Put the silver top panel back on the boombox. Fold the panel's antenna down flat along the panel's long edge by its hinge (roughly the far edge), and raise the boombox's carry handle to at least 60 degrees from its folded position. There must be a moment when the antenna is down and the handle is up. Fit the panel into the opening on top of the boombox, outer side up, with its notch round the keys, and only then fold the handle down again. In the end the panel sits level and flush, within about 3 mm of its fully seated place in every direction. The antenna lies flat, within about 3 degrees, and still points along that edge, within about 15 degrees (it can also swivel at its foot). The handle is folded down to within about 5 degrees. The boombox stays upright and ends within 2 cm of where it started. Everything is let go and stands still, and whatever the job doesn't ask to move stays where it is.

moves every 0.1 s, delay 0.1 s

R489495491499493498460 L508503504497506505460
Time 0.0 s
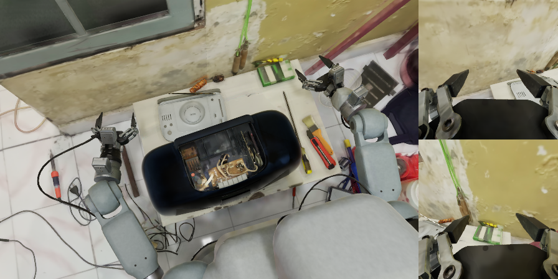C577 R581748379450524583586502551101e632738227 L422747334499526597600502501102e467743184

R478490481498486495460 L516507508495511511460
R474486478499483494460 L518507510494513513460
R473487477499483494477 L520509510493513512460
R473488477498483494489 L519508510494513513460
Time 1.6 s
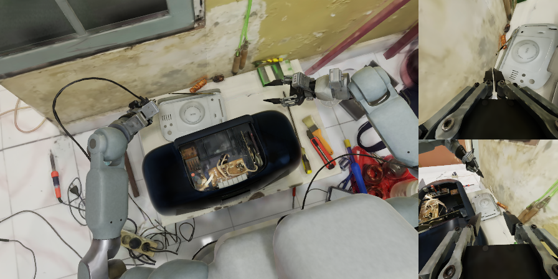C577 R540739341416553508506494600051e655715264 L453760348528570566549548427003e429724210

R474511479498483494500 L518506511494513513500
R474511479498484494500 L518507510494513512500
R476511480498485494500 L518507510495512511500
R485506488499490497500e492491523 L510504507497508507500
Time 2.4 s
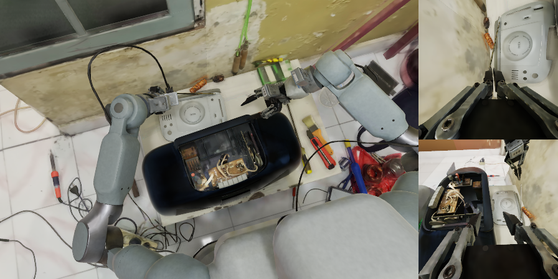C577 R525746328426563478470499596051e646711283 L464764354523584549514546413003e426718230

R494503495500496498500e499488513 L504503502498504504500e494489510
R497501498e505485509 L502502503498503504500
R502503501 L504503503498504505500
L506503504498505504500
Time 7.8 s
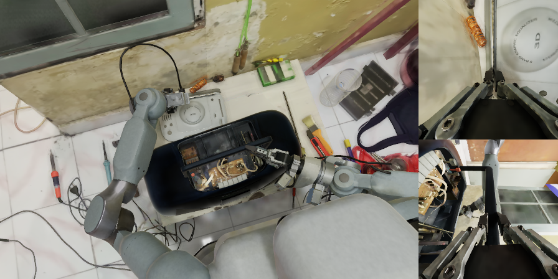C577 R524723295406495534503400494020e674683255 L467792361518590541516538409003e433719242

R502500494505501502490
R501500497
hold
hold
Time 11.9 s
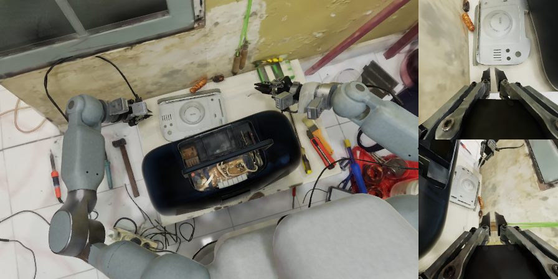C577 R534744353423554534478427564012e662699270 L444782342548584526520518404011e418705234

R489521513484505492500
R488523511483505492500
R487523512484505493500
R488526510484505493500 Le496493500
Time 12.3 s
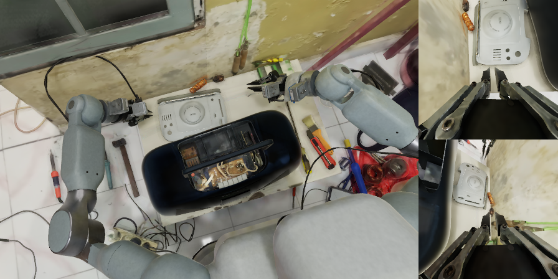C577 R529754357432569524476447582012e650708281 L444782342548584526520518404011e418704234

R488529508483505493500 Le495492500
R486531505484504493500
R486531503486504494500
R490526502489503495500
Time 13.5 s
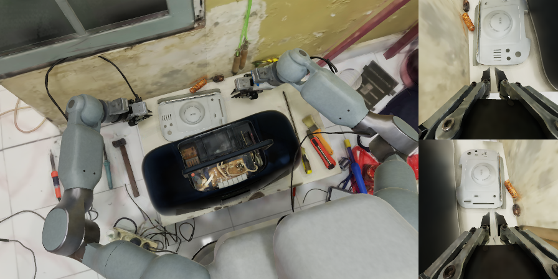C577 R519779357446584503480484597012e627716295 L444782342548584526520518404011e416701234

R497506498498500499500
R497506499498500499500
R499504500
hold
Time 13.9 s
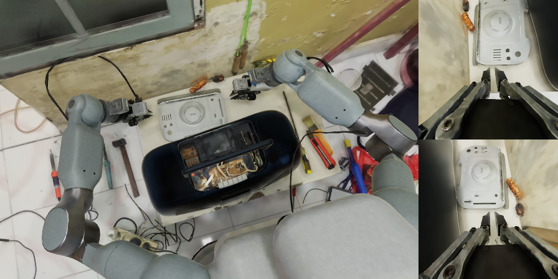C577 R517781357447585501480487597012e625717296 L444782342548584526520518404011e416701235

hold
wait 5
R497511497499501501500 L503514500
R493521495 L506527501499501501500
R492527493 L507531499
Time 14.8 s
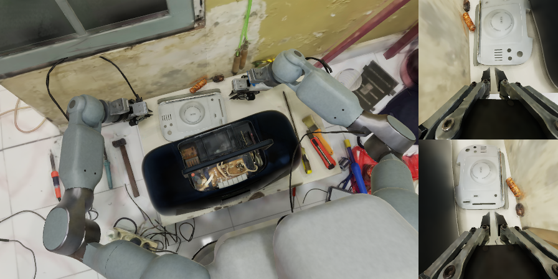C577 R516785356447584501481487597012e623718295 L446787342548584526519518404011e417702235

R493526494499500501500 L505525500
R496521496 L501520500
R497517497 L502519499
R497513499 L502512499
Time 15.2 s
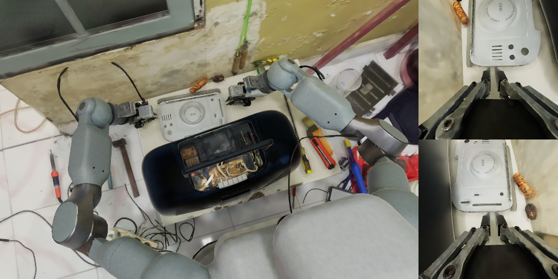C577 R514793355446584500481487597012e621721294 L448795343548584525519518403011e420705238

R497514498 L500506498
R495509497 L502502500
R492504496 L506502501
R492500497 L509501501
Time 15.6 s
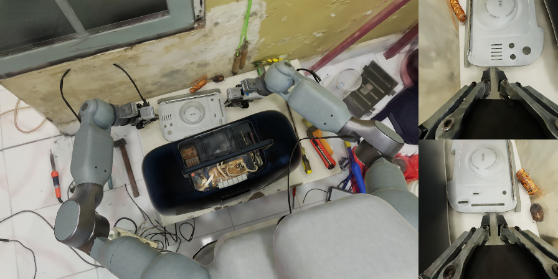C577 R512796354446584500481487597012e619722293 L448796343547584525520517404011e420705238

R493500496 L510501501
R493499497 L510500501
R491497495 L512499501
R489495494 L515498501
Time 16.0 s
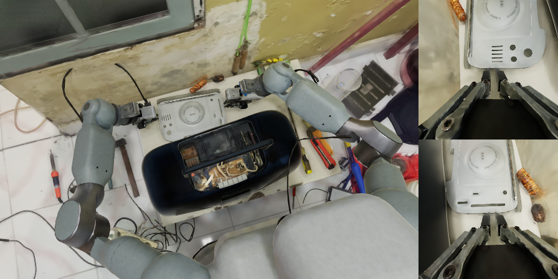C577 R512797354447585501482488598011e618722293 L448796343546585525521517404011e420706238

R487494493 L517497502
R486494493 L516497502
R487494493 L515497502
R487494493500498503500 L515497502
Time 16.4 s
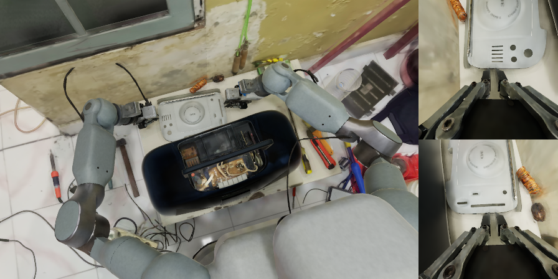C577 R513797354448585501482488598011e618722293 L449796343545586525521517404011e420706238

R487494493500498503500 L515497502
R487494493500498502500 L515497502
R487494493500498502500 L515497502
R487494492499498503500 L515497502
R487494493499498503500 L515497502
R487494493500498503500 L515497502
R487494493500498503500 L515497502
R487494493500498503500 L515497502
R475493489500498503500 L508496500
R464492485500498503500 L500496498
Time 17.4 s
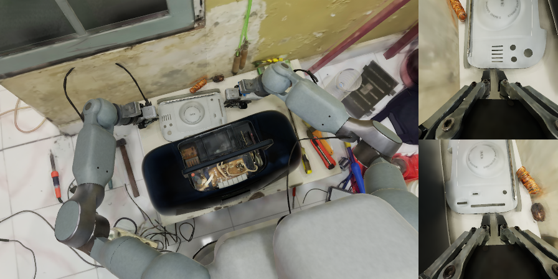C577 R512797355448586502483488598011e617723294 L448796343545586525521517404011e420705238

R458492482499497503500 L492496496
R458491482499497503500 L492496497501502498500
R459491484500498503500 L493496498501502497500
R460491485500498503500 L494495499501502497500
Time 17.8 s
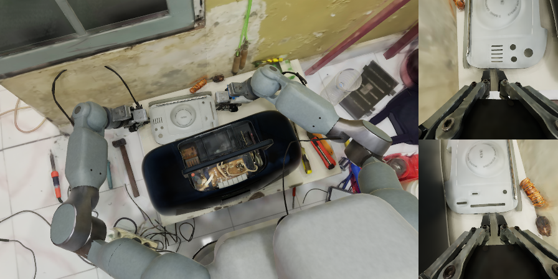C577 R502797351449586502483488598011e611724294 L438797339544586524520517404011e418704236

R459491484500497504500 L493495499501502497500
R460490485500497504500 L493495499501502497500
R461490485499498503500 L493494500502502497500
R461488486500498503500 L493492501502502497500
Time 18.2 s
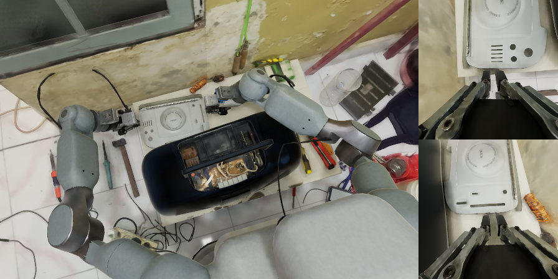C577 R492797348449586501483488598011e604725295 L428797336544587524520516403011e417702236

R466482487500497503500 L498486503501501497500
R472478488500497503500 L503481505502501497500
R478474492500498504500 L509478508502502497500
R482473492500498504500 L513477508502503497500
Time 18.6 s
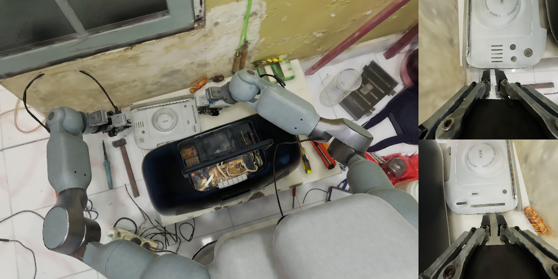C577 R485793346449586501483488598011e600725297 L422793334544587524521516403011e416700235

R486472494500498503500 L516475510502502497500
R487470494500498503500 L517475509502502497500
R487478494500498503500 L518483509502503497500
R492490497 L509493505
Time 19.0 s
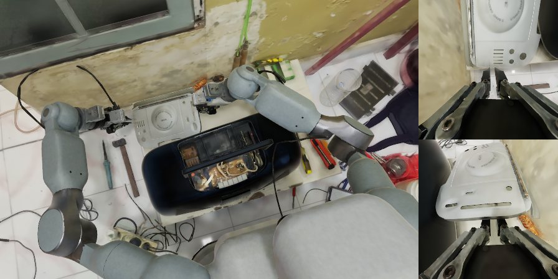C577 R481784345446584500481487597011e600723298 L426785337547585524519517403011e415699235

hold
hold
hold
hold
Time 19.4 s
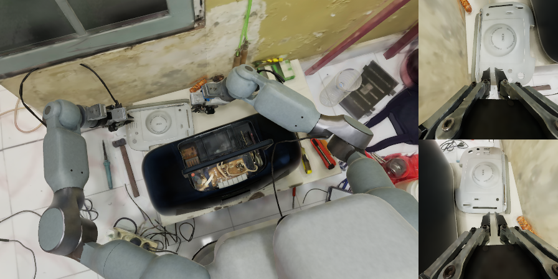C577 R481783345446584500481488597011e600724297 L427785337547585524519517403011e415698235

hold
R501513497501502501500 L488499498501501500500
R503525494503504502500 L476500495502502500500
R503528492502503501500 L469502494503501500500
R501521495 L469504494502502500500
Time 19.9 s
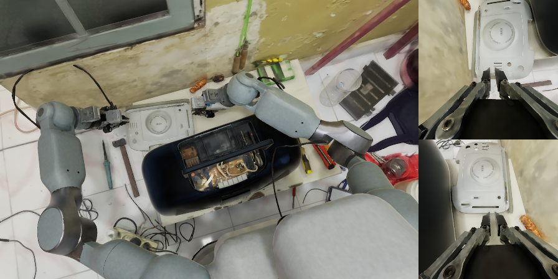C577 R482791343445583504485485598011e600727294 L419784335548584525516520403011e415698236

R498516500 L480514496
R497516499 L490523500501500501500
R499511499 L499523499
R501505499 L501519497
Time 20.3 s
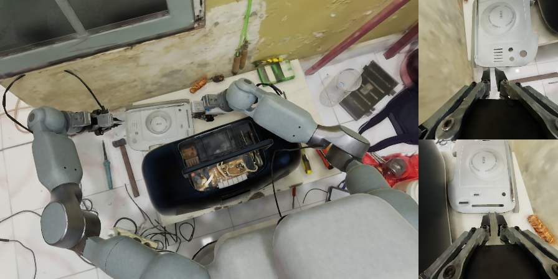C577 R481796343445583505486485598011e600729292 L414791335548584526514522403011e417699239

R501502500 L503517499
L504517499
L502511498e502499505
R497502500 L504505499e499496501
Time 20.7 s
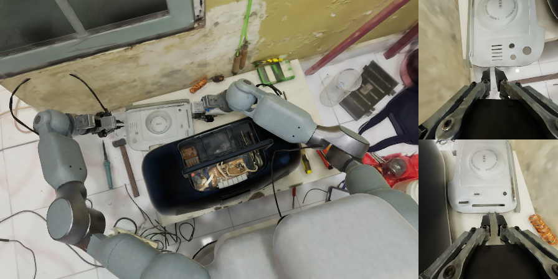C577 R481796343445583505486485598011e599729292 L415796335548584526514522403011e419701241

R494501499 L506502501
R493500497 L508500502
R493498496 L510500503
R493497496 L509501503
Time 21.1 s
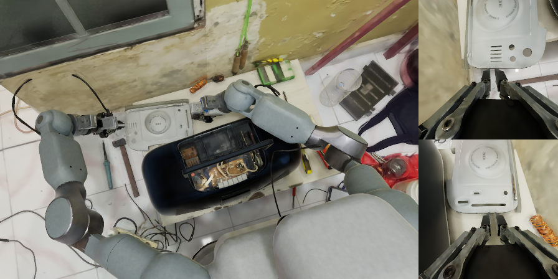C577 R480797343446584505486485598011e598729292 L415796335547584526515521403011e418700241

R492495495 L512500504
R490493494 L514499505
R488492493 L516499506
R488492493 L515500505
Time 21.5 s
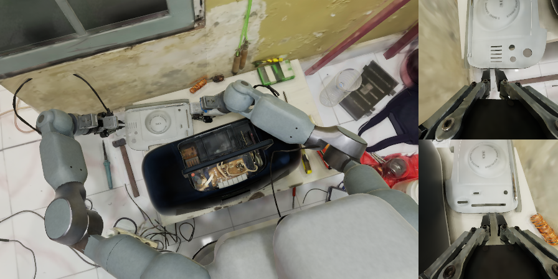C577 R480797343447584506487485598011e598729292 L415796335546585526516521403011e418700240

R488492493 L514500505
R488492493 L514499505
R488492493e499497504 L515499505
R488492493e499497504 L515499505
R489492493 L515499505501502498500
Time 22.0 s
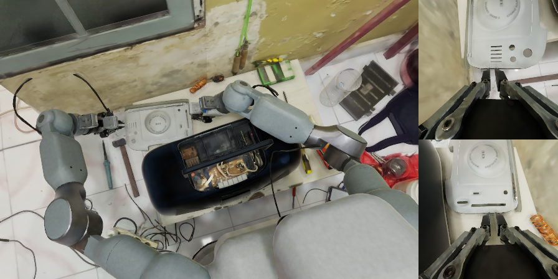C577 R480797342447585506487485598011e598729292 L415796335546585526516521403011e418700240

R490492493 L516499505501502498500
R490492493 L516499505501502498500
R489492494 L516499506501502498500
R489492494 L515499506501502498500
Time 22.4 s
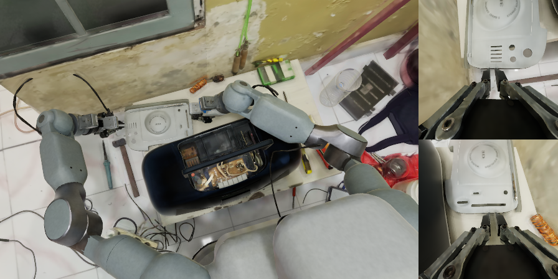C577 R480797342447585506487485598011e598729293 L415796335546585526516520403011e418700240

R489492493 L515499506501502498500
R493494495 L511499505501502498500
R496495496 L506499503501502498500
R499496498 L502499502501502498500
R501498499 L497498501
R501498501 L497500503
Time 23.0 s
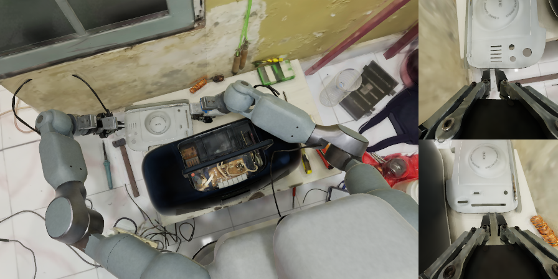C577 R480797342445584505486484598011e599728293 L415796335548584525514521403011e418700241

R500498502 L498502503
R500499502 L500502502
R500499502
R499499501 L503501501
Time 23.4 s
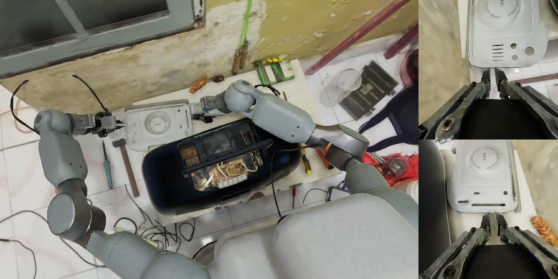C577 R480797342445583505485485598011e599728293 L414796335548584526514521403011e419700243

R497498500 L506501502
R495498499 L509501502
R494497498 L510501502
R494497498 L510501502
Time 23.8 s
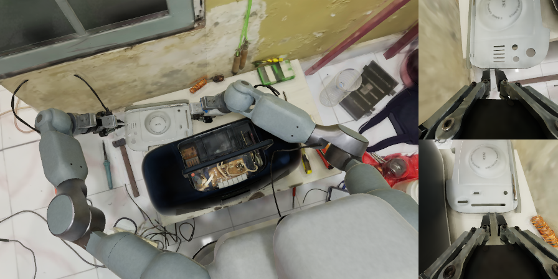C577 R480797342446584505486485598011e599728293 L415796336547584526515521403011e419700242

R492495497 L512501502
R490493496 L515501503
R488491495 L517501504
R489492495e498496505 L516501504
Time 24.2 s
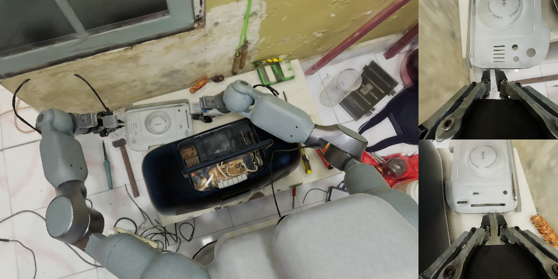C577 R480797343447584506487485598011e598728293 L415796336546585526516521404011e418700241

R489492494e498496504 L515500504
R489492494 L516500504501502498500
R489492495 L516500504501502498500
R489492495 L516500504501503498500
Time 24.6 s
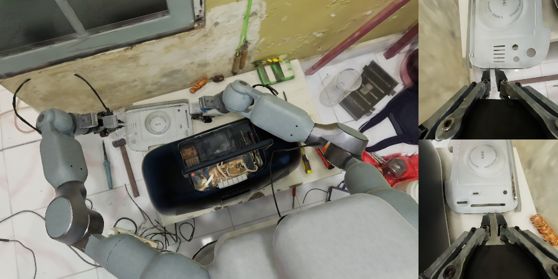C577 R480797343447585506487485598011e598728294 L415796336546585526516521404011e418700241

R490492494 L516500505501503498500
R489492494 L516500505501502498500
R489492494 L516500505
R489492494 L516500505501502498500
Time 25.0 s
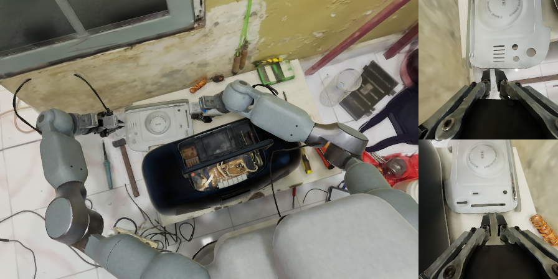C577 R480797343447585506487485598011e598727294 L415796336546585526516521404011e418700241

R487488495 L517497507501503498500
R485485495 L518494510501503498500
R484483497 L517493512501502498500
R484483497500498503500 L516492512501502498500
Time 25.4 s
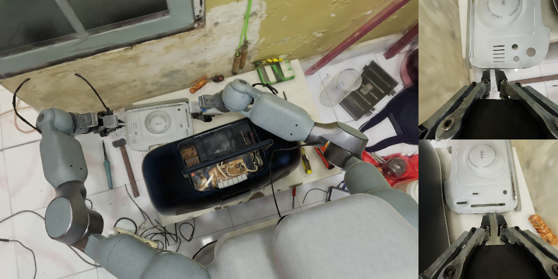C577 R479796344448585506487485598011e598727295 L415795336546585526516521404011e418699241

R485485495500498503500 L517495510501503498500
R486488494500498503500 L518497509501503498500
R486489493500498503500 L518498507501503498500
R485489493500498503500 L518498507501503498500
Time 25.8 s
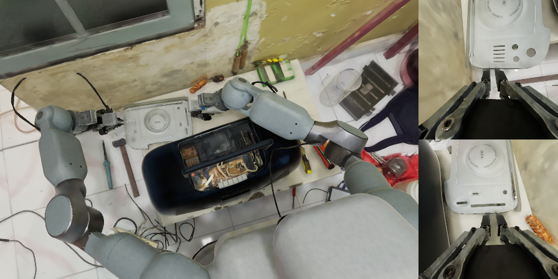C577 R479795344448585506488485598011e597726295 L415794337546585525516520403011e418699242

R485489493500498503500 L518498507501502498500
R485489493500498503500 L518498507501502498500
R486489493500498503500 L518498507502503498500
R485489493500498503500 L517499507502503498500
R485489493500497504500 L517499507501503498500
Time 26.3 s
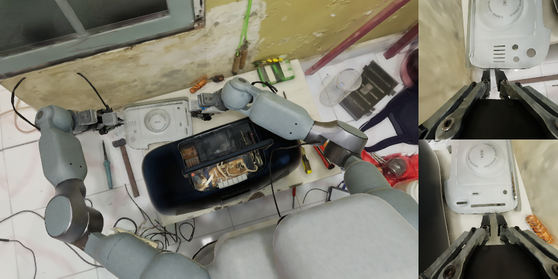C577 R479795344448585507488485598011e597726295 L415794337545585526517520404011e418699242

R485489493500497504500 L517499506501503498500
R486489493500498503500 L518499507501503497500
R487489493500498503500 L519498507502503497500
R486489493500498503500 L518498508502503498500
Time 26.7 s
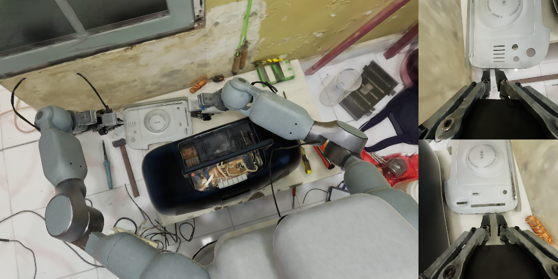C577 R479795344448585507488485598011e597726295 L415794337546585525516520403011e418699242

R486489493500498503500 L518497508502503498500
R486489493500498503500 L518498507501502498500
R486489493500498503500 L518498507501502498500
R486489493500497504500 L518498507501503498500
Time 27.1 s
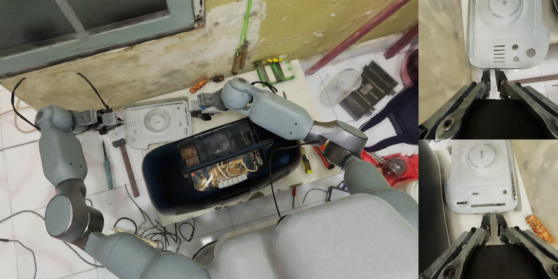C577 R479795344448585507488485598011e597726295 L415794337545585526517520403011e418699242

R485489493500497504500 L518498507502503498500
R486489493500498503500 L518498507502503497500
R486490493500498503500 L518498507501503497500
R486489492500498503500 L518499507501502498500
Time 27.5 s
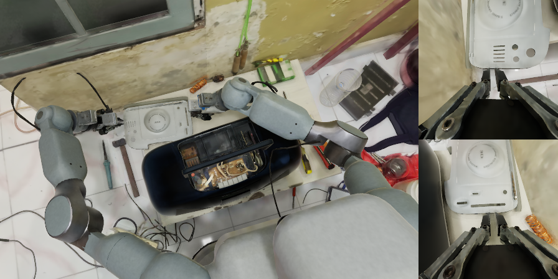C577 R479795344448585507488485598011e597726295 L415794337546585525516520403011e418699242

R486489492500498503500 L518498508502502498500
R486489492500497503500 L518497507502503498500
R485490493500497503500 L518498506501503498500
R485490493500497504500 L518498506501503497500
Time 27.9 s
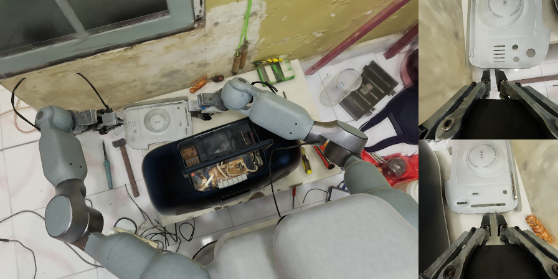C577 R479795344448585507488485598011e597726295 L415794337545585526517520404011e418699242

R486490493500498504500 L518498507501503497500
R486490492500498503500 L518498508502503498500
R486489493500498503500 L518497509502503498500
R486489493500498503500 L518497508501503498500
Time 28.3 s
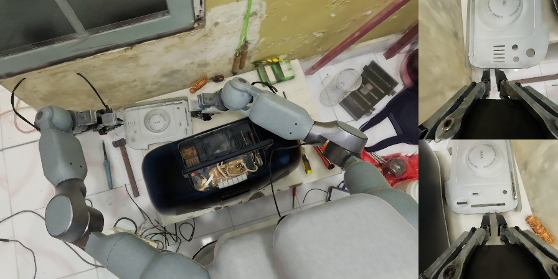C577 R479795344448585507488485598011e597726295 L415794337545585526516520403011e418699242

R486489493500497503500 L518498507501503498500
R486489493500497503500 L518499507502502498500
R486489493500498503500 L518499507501502498500
R486490492500498503500 L518499506501503497500
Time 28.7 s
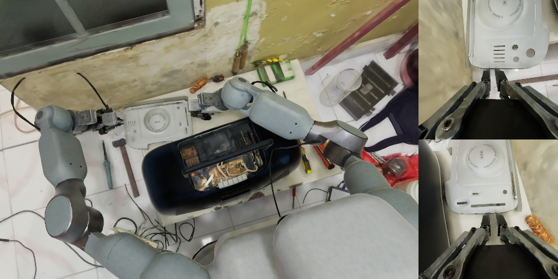C577 R479795344448585507488485598011e597726295 L415794337545585526517520404011e418699242

R486490492500498503500 L518498507501503497500
R486490492500497503500 L518498507501503498500
R486490492500497503500 L518497508502503498500
R486490493500498503500 L518497508502502498500
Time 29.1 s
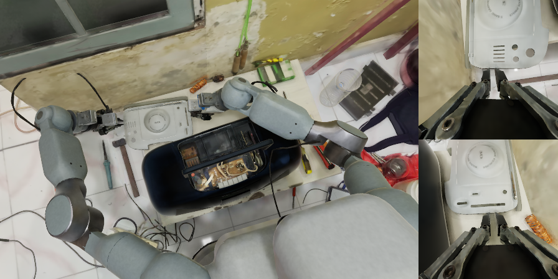C577 R479795344448585506488485598011e597726295 L415794337545585525516520403011e418699242

R486490493500498503500 L518497508502503498500
R486490493500497503500 L518499507501503498500
R486490492500497504500 L518499507501503497500
R486489493500498504500 L518499507501503497500
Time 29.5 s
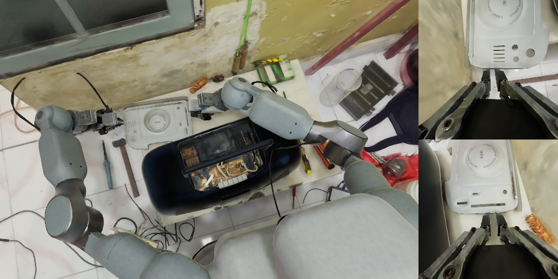C577 R479795344448585506487485598011e597726295 L414794337545585525516520403011e418699242

R486490493500498503500 L518498508502502498500
R486489493500498503500 L518497508502502498500
R486489493500498503500 L519497507501503498500
R486489493500498503500 L519498507501503498500
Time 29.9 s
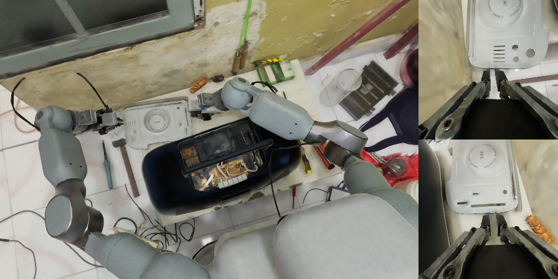C577 R479795344448585507488485598011e597726295 L414794337545585526516520403011e418699242

R486489493500498503500 L518498507501503497500
R486489493500498503500 L518498507502503497500
R486489493500497503500 L518498508502502498500
R486489493500497503500 L518498508502502498500
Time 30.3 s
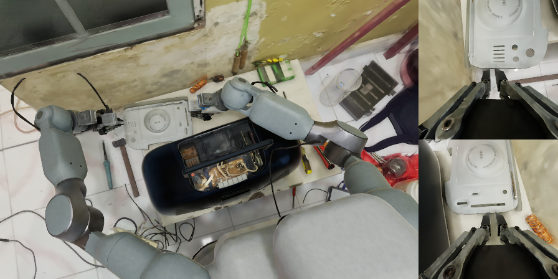C577 R479795344448585507488485598011e597726295 L415794337545585526517520403011e418699242

R486489493500498503500 L518498507501503498500
R486490492500498503500 L518498506501503498500
R486481492500498503500 L518489507501503498500
R486471492500497503500 L518479507501503498500
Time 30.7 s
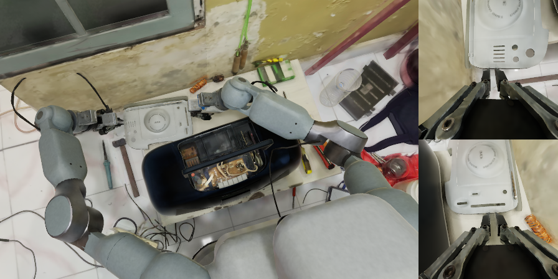C577 R479794344448585506488485598011e598726296 L415793337545586525517519403011e417698241

R489463494500497504500 L520470509502503497500
R493461497500497504500 L524467510502502497500
R500456500500496503500 L531462510502501497500
R506451503500495503500 L537457510502501497500
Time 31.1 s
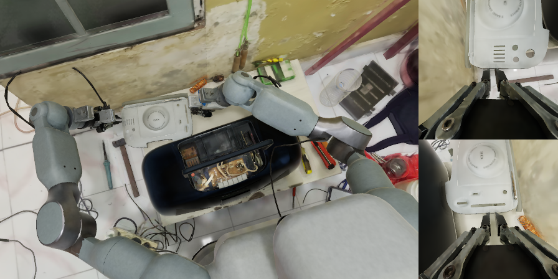C577 R481782344447585504486486598011e600724298 L416782337545586525519518404011e414695237

R510449506500496503500 L541453511502501497500
R510451505499496502500e498501500 L541453510501501498500
R509452503498496503500 L539454508501501498500e492483493
R509452505499495503500 L539454508502501497500e493482495
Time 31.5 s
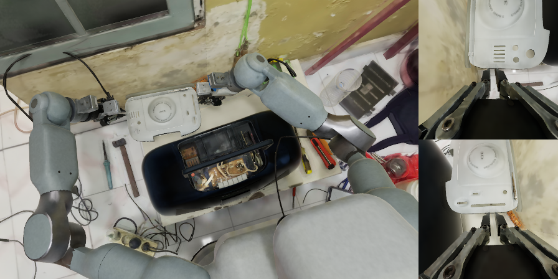C577 R489766349447585501482488598011e602722299 L425765339544586526523518404011e410689232

R512452504500495502500 L541455506501501498500
R513453502500495502500 L542457503500501498500
R518458497499495502500e524474515 L547460496501501497500
R522462491499495502500e531472513 L550463490501500497500
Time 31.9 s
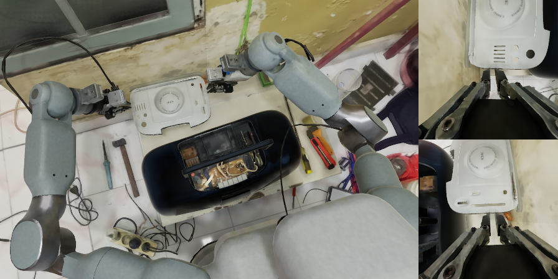C577 R498749352446584497478489597011e608715304 L435750338543586528528516405011e407684227

R523475485500495501500 L551474484
R521484479499495501500 L548483481501502498500
R516488478499496501500e528485499 L542489481e496491487
R515493477499496501500e531483498 L541494479500502498500e496492487
